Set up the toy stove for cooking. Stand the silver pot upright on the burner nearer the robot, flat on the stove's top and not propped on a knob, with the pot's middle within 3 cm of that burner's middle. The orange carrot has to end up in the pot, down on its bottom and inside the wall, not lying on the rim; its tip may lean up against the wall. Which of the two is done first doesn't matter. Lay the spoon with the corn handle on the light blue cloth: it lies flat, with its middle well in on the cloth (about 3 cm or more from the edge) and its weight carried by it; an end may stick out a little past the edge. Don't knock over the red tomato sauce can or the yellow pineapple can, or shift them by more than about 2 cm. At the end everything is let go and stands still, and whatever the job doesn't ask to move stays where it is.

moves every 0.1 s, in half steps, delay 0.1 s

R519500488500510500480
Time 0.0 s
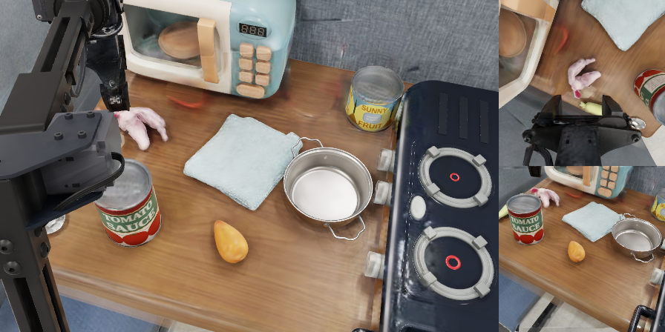C555 R462620361493599507516508402053

R539494480504522499480
R570496462505540497490
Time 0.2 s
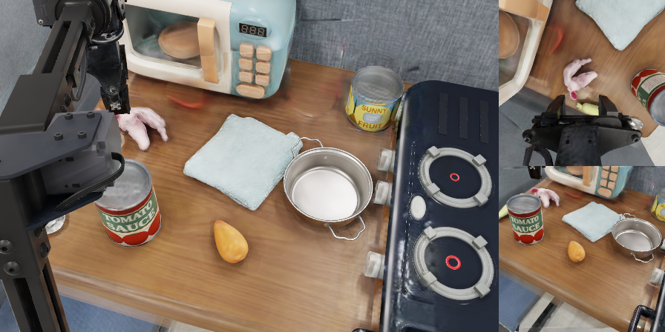C555 R462622359493600504514505401040

R592490453509552498500
R609494444507558495500
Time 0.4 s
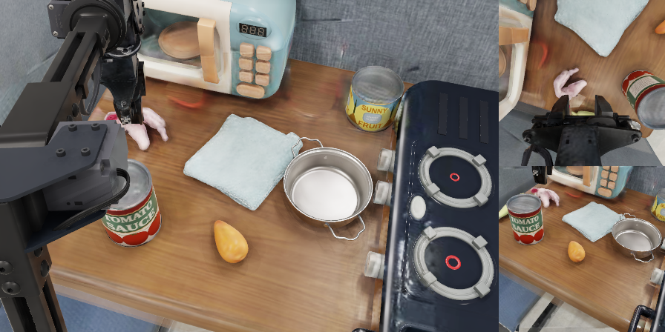C555 R469622354494600506498506400034

R612498441508560494500
R610500439508560494500
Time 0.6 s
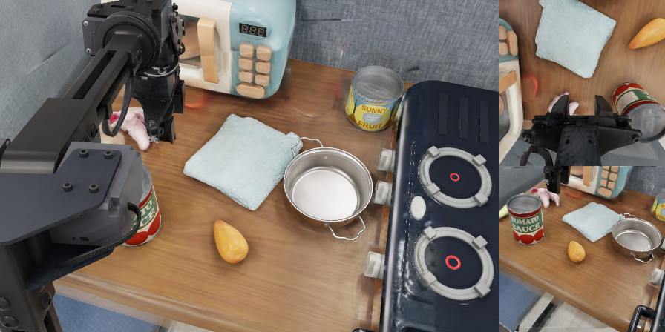C555 R480622348497600508477507403034

R610502439506560493500
R606506440506558493500
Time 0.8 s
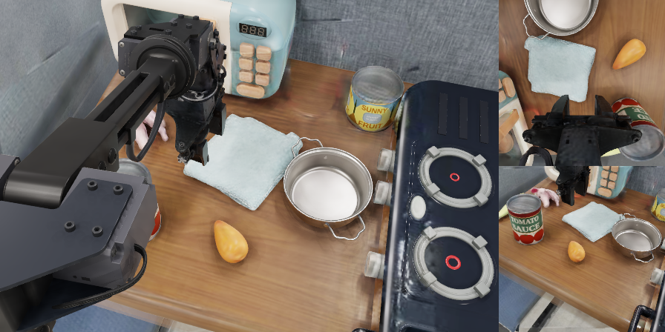C555 R490623342501600508457508410034

R601508441506554493500
R582514453505546495500
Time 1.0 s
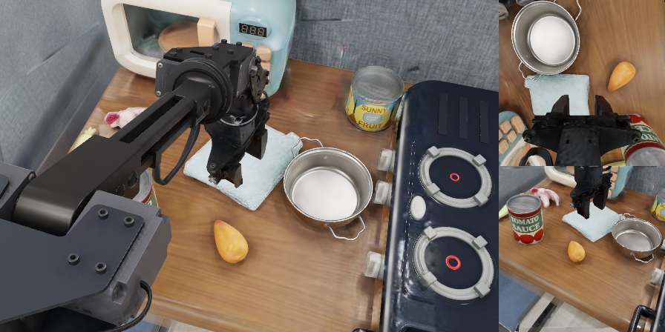C555 R500625336504600508439509421034

R568516464505538495500
R543524481503524495500
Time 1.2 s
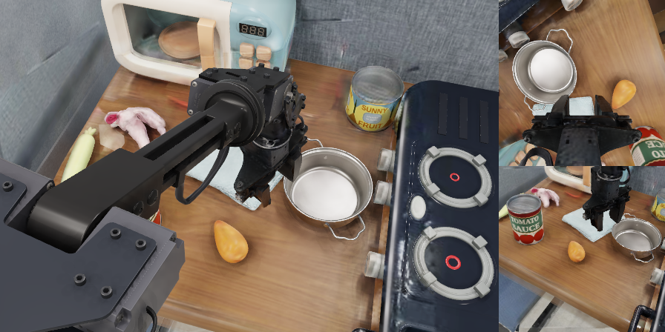C555 R507627331507599508428510431034

R526532494501514496500
R513520499500506498500
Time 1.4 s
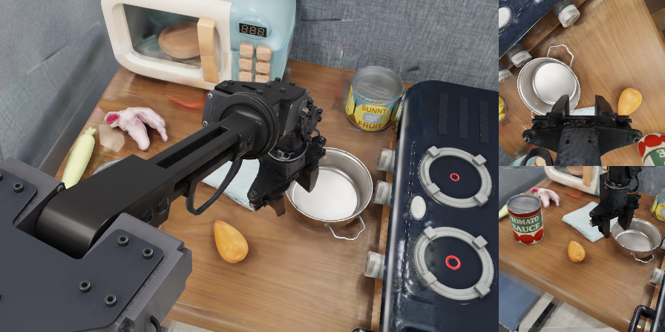C555 R510629330509599509424513437034

R509508498
R510498500
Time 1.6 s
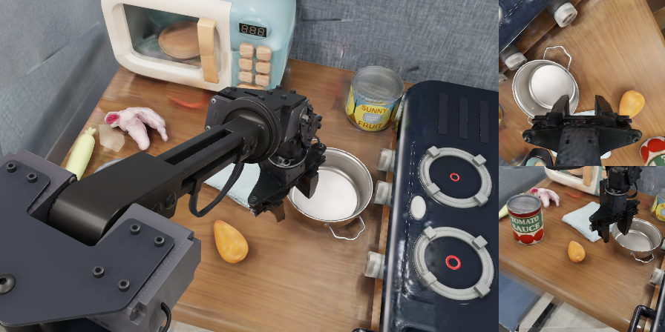C555 R510631330509599508423512437034

R510498500
R510498500
R510498500
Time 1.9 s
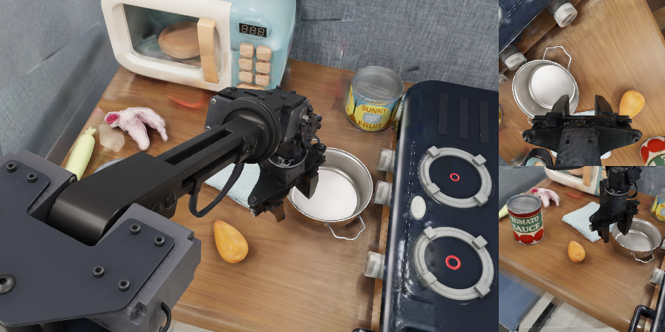C555 R511631330509599508423512437034

R508498500
R506498501
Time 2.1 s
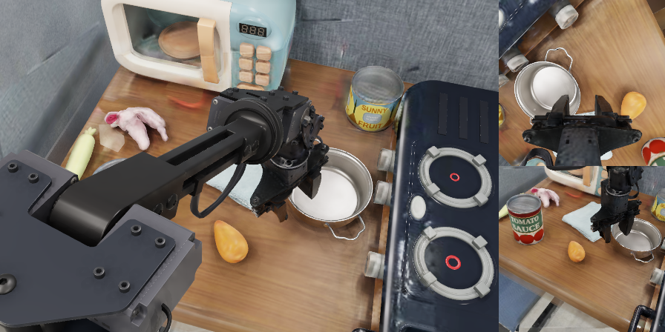C555 R511631330509599509423513438034

hold
hold
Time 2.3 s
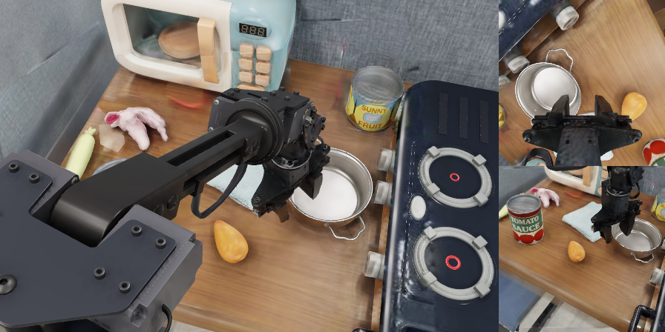C555 R511631330510599509422513438034

hold
R504512501
R505522503
R503524503
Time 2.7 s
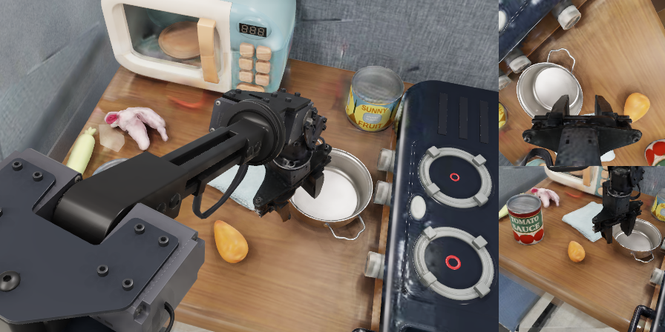C555 R512632330510599510422514438034

R502520500
R502518498
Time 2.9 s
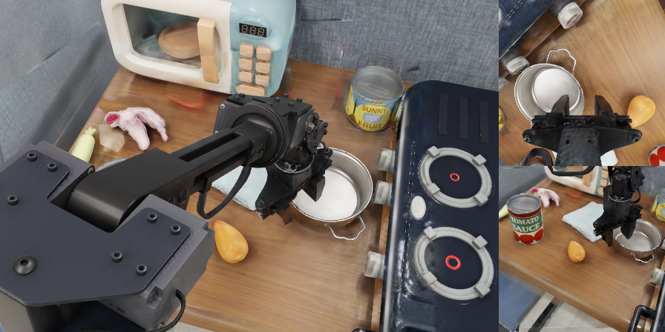C555 R513634331510599510422514438034

R500518498
R500518498
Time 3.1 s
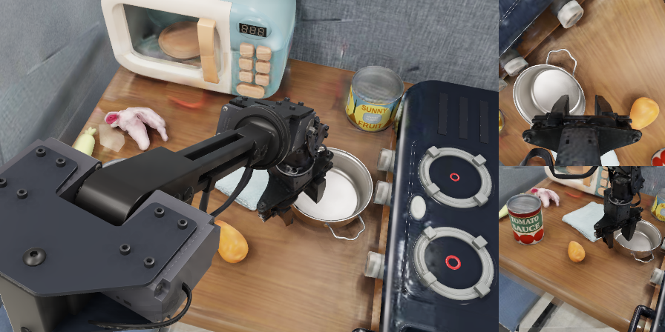C555 R513635331510599510422514439034

R500518500
R500514498
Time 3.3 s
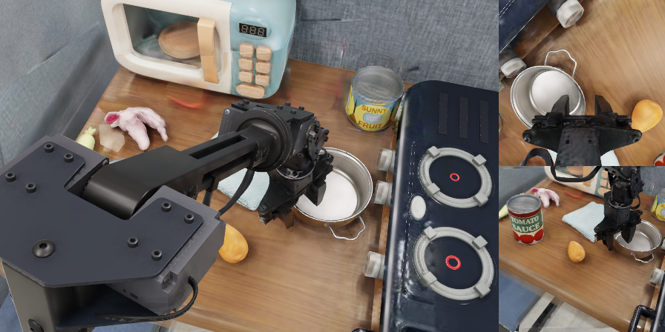C555 R513637331510599510422514439034

R500506498
hold
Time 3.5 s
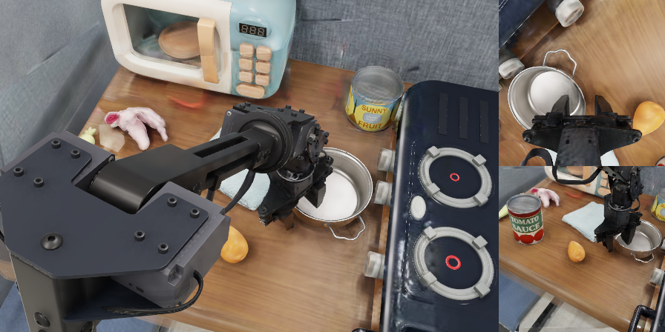C555 R513638331510599510422514439034

hold
hold
R498502500500500500465
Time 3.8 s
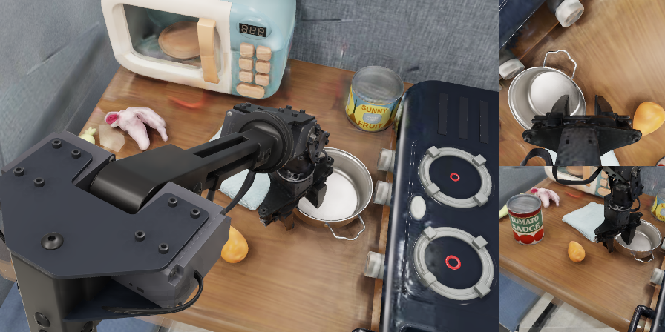C555 R513638331510599510422514439034

R498502500500500500465
R498502498500500500480
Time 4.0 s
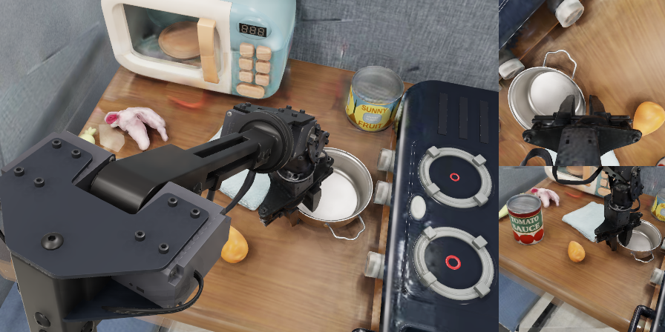C555 R513638331510599510422514439014

R498502498500500500491
R500500500500500500491
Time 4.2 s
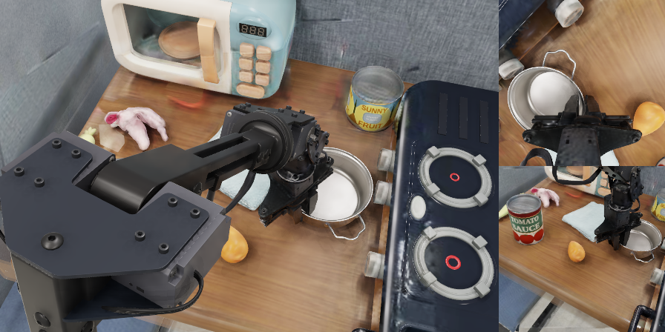C555 R513638331510599510422514439009

R500500500500500500491
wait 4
R498478500
R498458500
R491428484
R485398474
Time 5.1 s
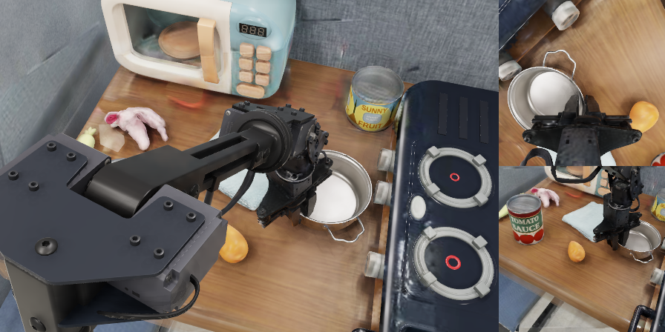C555 R512636329509599507422511439009

R498394465
R512404456
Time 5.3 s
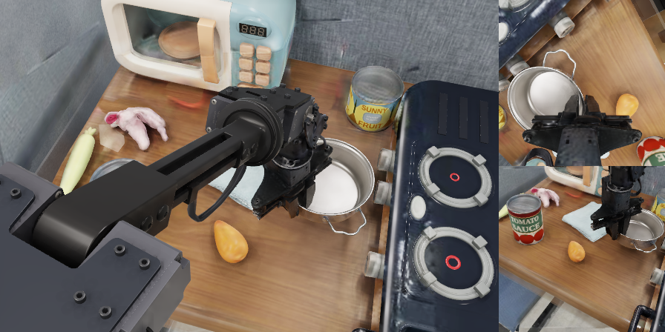C555 R511626326510599507422512438009

R537424447
R551440446
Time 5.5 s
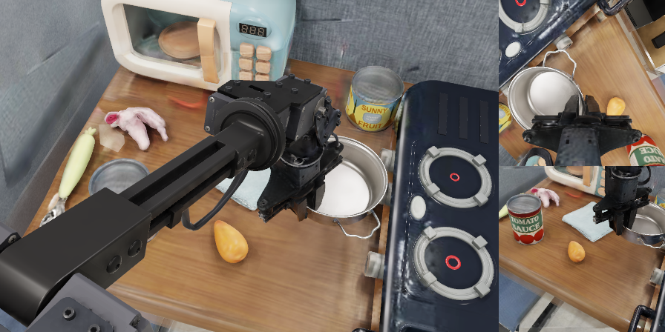C555 R514618320509599506423511437009

R574464443
R587482442
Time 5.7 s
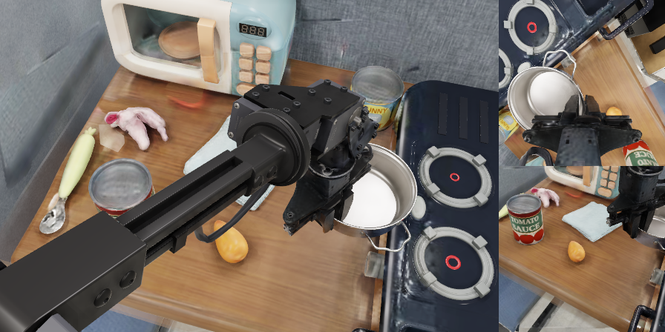C555 R520614314509599507423511437009

R586504445
R579518456
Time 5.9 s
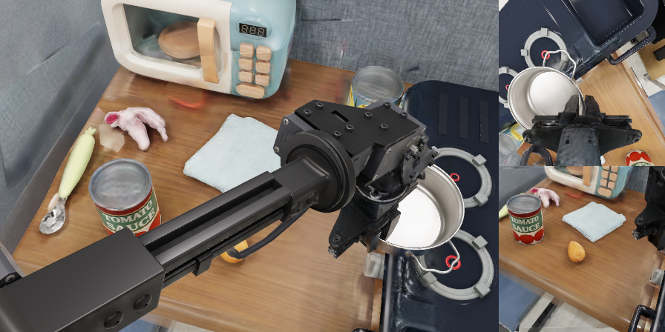C555 R529613308510599508423513437009

R557530474
R542532487
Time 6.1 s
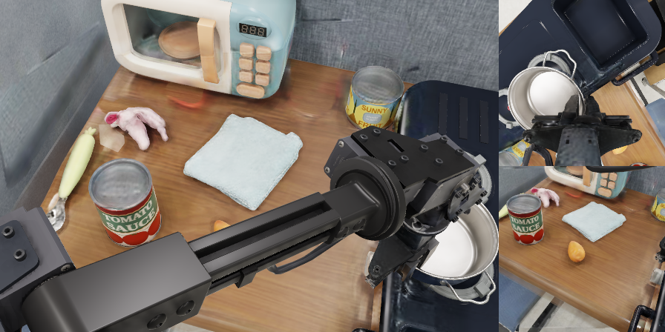C555 R536616303509599507422511438009

R521526499
R509520504
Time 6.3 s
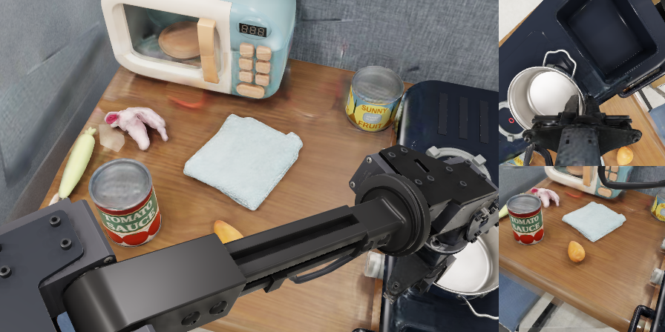C555 R539619302509599508422512438009

R503510507
R501502504
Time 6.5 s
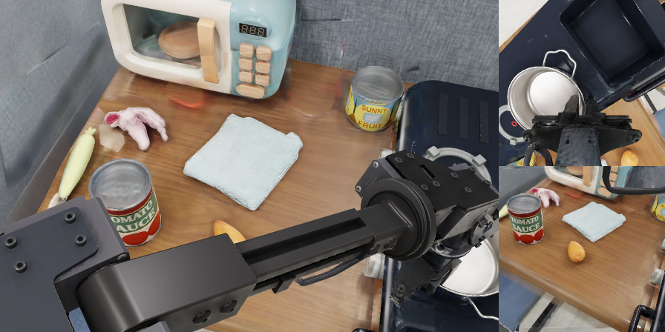C555 R540620302511599509422514439009

hold
R501500504
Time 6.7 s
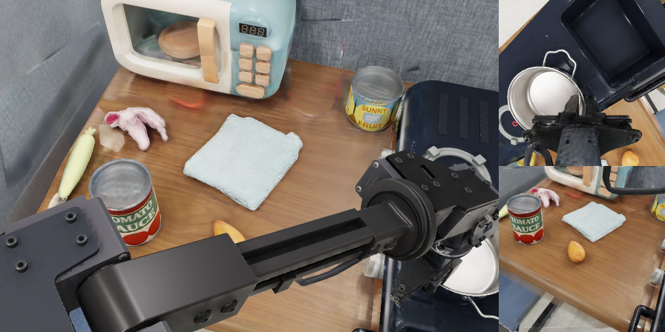C555 R541620302511599509422514439009

R501500504
R499502504
R499500504
hold
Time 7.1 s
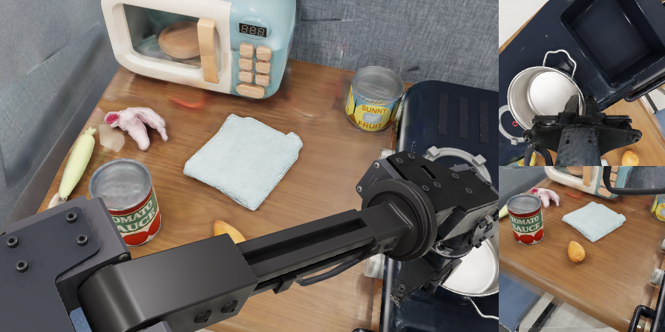C555 R540620302511599509422514439009

hold
R500500502500500500519
R500500502500500500519
R500500502500500500514
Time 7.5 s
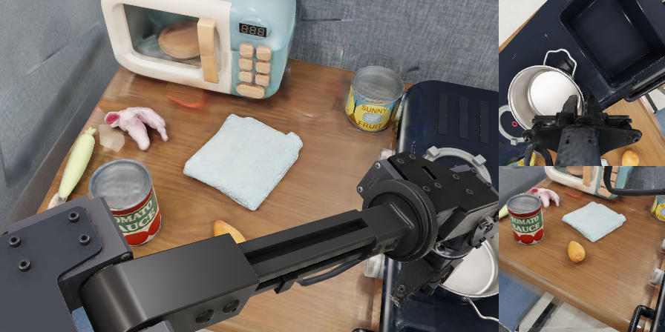C555 R540621302510599509422514439019

R500494500
R498470498
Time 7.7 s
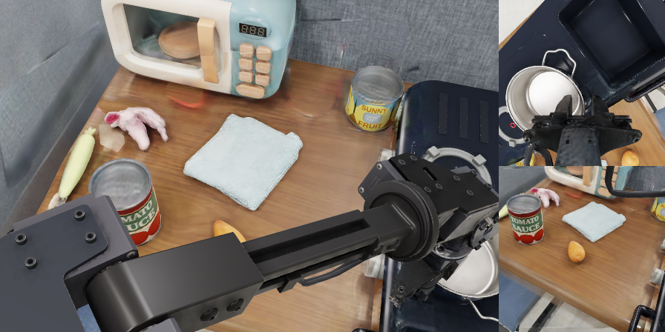C555 R540621302509599509422513439027

R495448495
R484446498500504500500
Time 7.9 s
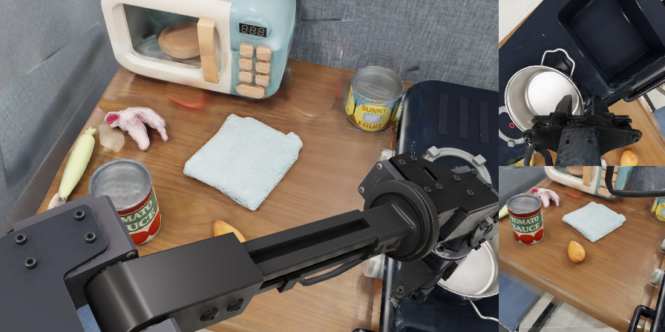C555 R540620302508599508422512439027

R476444505500508498500
R447454519498514502500
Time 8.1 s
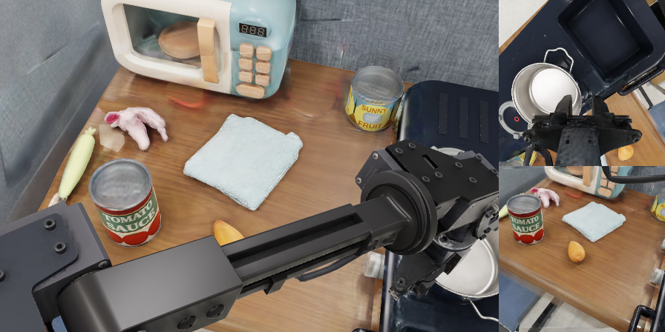C555 R539615302508599508420512441027

R418458535498516502500
R398462543496514501500
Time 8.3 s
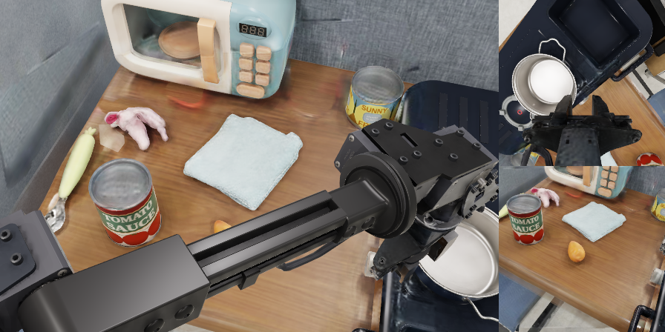C555 R533610305508599509416511448027

R386468540493518505500
R379472545495518505500
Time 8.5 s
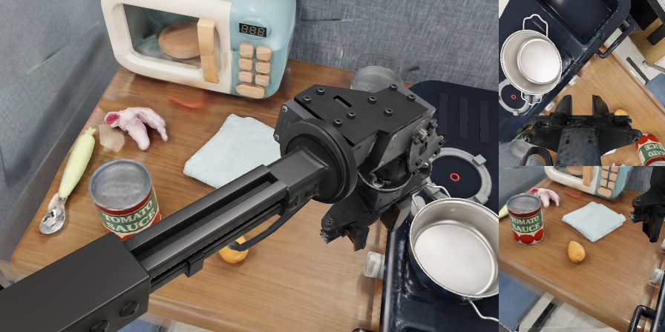C555 R523607310507600507411509455027

R380476543495518503500
R380484541495518503500
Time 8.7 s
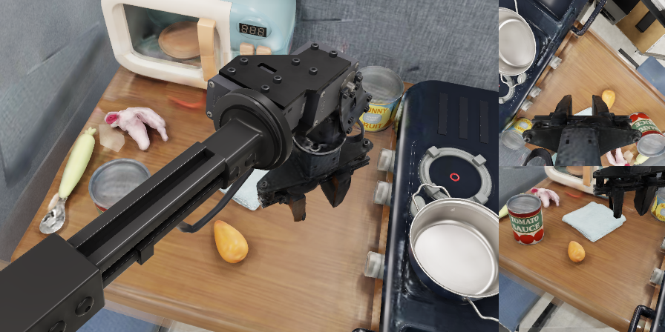C555 R510604315505600505407506463027

R382488543495518503500
R382494543495518505500
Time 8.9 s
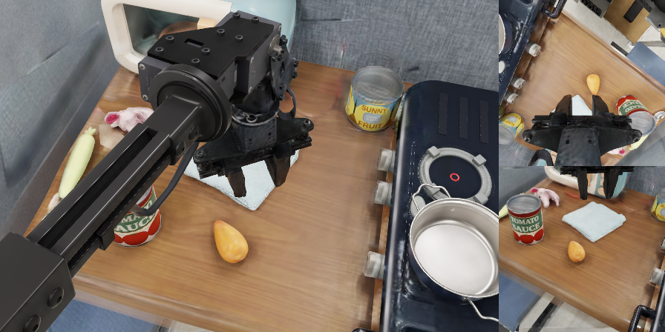C555 R498603320504600502404504471027

R380500543497518505500
R381506545499520506500
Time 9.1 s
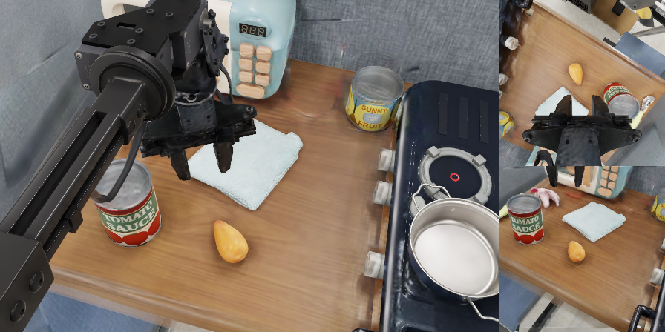C555 R486603324503600501402503480027

R379518545496520507500
R386534544497520505500
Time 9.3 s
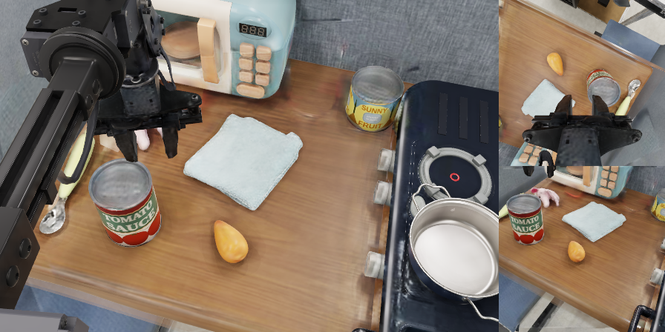C555 R474604328501600500401501489027

R388546543499518506500
R403566540501518506500
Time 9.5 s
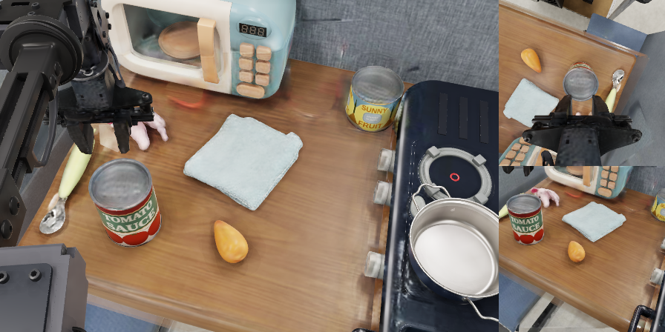C555 R463608333499600498400499498027

R415582532499520506500
R444590520499518506500
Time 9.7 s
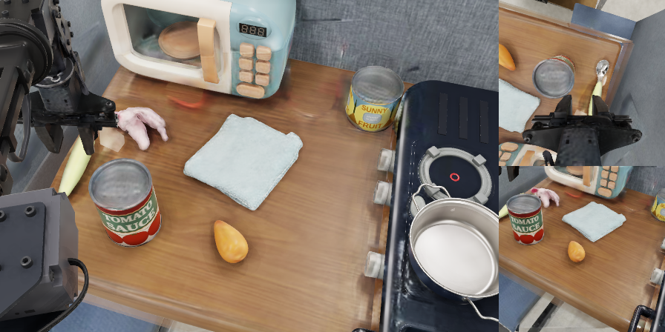C555 R454615337497600500400497506027

R465592511499516504500
R485572501498512502500
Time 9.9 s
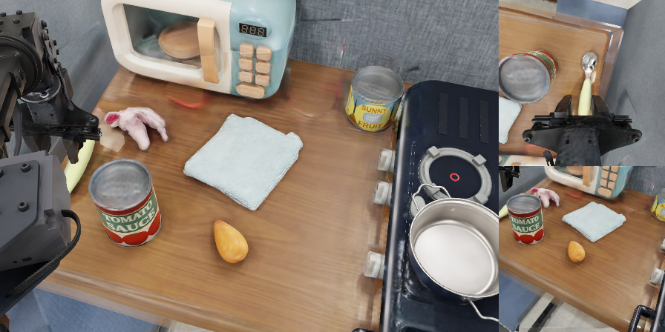C555 R448623340494600502401494513027

R491558494496504501500
R495530497
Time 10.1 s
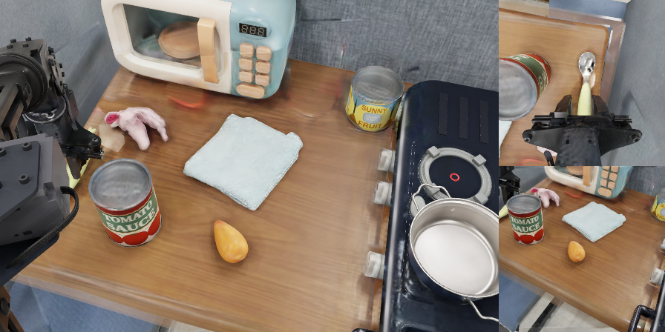C555 R448630340494600501402494516027

R495510495
R495500497
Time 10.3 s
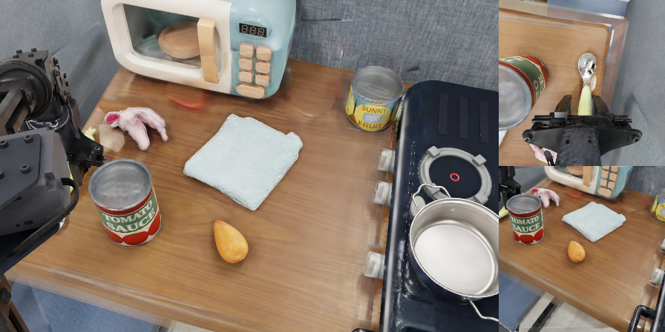C555 R447633340494600501402494517027

R495502497
R497500497
R497500497
hold
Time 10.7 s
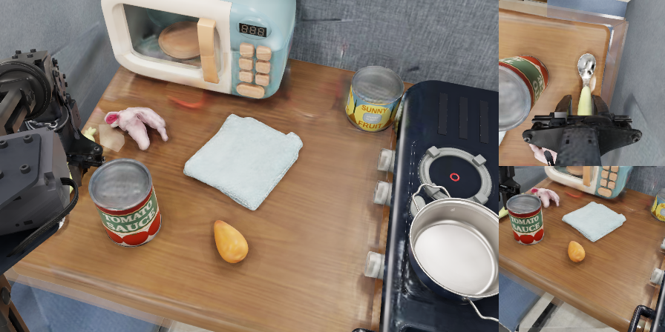C555 R447633340494600500402494517027

hold
hold
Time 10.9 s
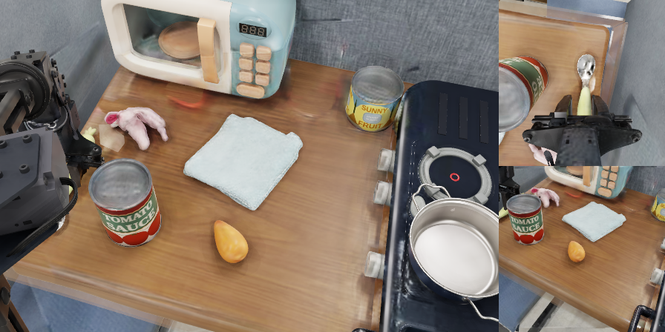C555 R447633340494600500402494517027

hold
R498512500
R496520499500502502500
R496522499
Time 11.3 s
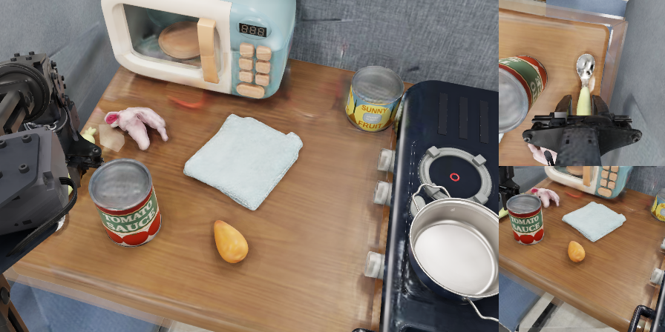C555 R447634340493600501402493517027

R500522500
R498518500
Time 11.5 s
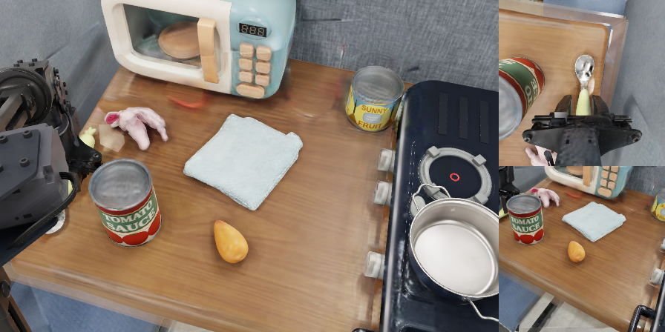C555 R446636340493600501402493518027

R498516500
R498516500500500502500
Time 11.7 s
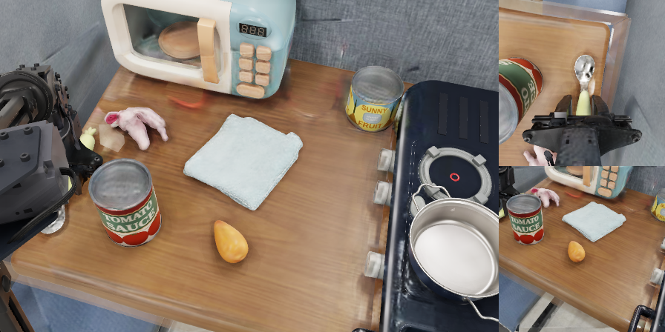C555 R446637340493600501402493518027

R498518500
R500512498
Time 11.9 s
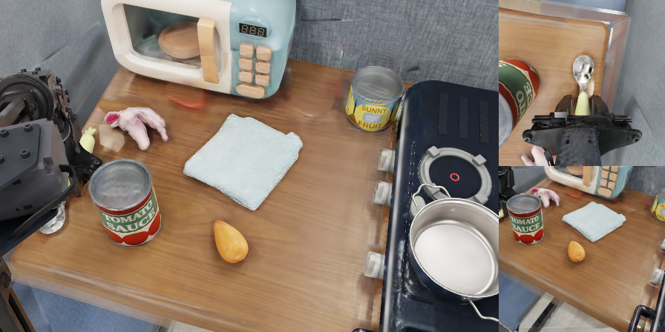C555 R446639340492600501402492518027

R500506500
hold
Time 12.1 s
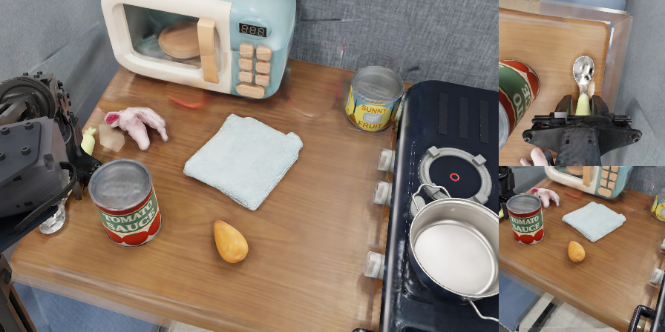C555 R446640340492600501402492519027

hold
hold
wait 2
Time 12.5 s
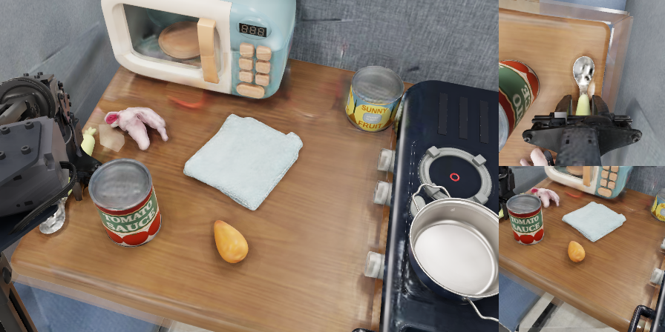C555 R446640340492600501402492519027

hold
hold
R500500500500500500473
